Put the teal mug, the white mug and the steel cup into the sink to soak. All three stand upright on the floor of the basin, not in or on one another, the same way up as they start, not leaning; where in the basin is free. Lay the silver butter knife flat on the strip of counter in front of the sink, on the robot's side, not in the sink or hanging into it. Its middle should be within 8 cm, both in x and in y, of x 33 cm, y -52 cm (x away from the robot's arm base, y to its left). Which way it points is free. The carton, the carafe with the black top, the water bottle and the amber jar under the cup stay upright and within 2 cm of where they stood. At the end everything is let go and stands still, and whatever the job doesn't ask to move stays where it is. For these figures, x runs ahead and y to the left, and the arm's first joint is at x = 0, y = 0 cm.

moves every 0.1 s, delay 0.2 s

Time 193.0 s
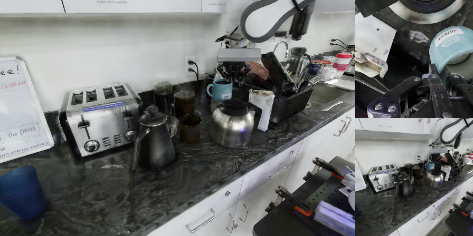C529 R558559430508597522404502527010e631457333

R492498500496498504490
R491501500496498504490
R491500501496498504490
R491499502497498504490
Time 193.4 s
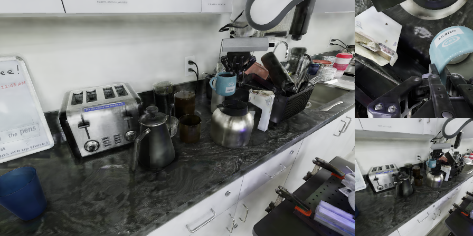C529 R560554428508597522403502525010e634456328

R491498503499499503490
R492498504
R493499503
R494500502
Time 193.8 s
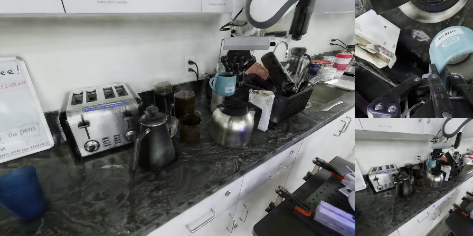C529 R559553428505598520403501524010e634456329

R497501501
hold
hold
hold
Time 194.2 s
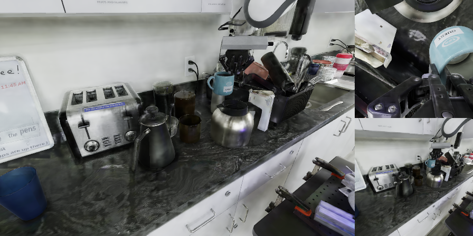C529 R557553429504598520403500523010e633456329

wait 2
R514482497500496500490
R528464495500492500490
R542448492500488500490
R552437488500486499490
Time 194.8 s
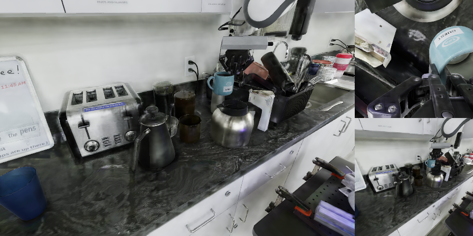C529 R558553429504598520402499522010e634456329

R559436482501485499490
R561441478501485499490
R559455479501487499490
R555468480500489499490
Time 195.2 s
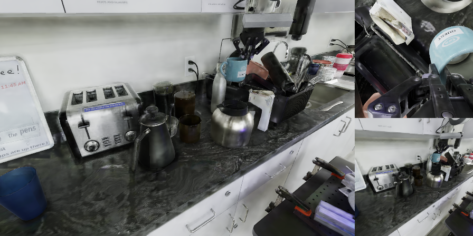C529 R570536430501598520400499509010e641455320

R551477483500491500490
R548483490499492500490
R547485496499494500490
R547485500499495499490
